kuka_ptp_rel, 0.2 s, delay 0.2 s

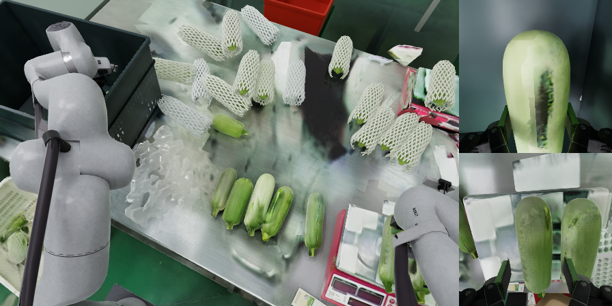R joints -2 5 -10 -124 0 128 -14, 536 -375 215, 0 -1 -100, 3 -100 1, 72. L joints 16 51 35 -70 -27 106 47, 566 707 136, -9 -7 -99, 7 -100 6, 68. Camera 160 -5 1032, 43 20 -88, 42 -91 0

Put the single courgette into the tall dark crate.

R: PTP_REL {A1 -0.03, A2 0.19, A3 -0.01, A4 0.14, A5 0.00, A6 0.00, A7 -0.16}
R: GRIP(72.2)
L: PTP_REL {A1 -0.14, A2 -0.04, A3 0.11, A4 -0.11, A5 -0.05, A6 0.06, A7 0.03}
L: GRIP(27.5)
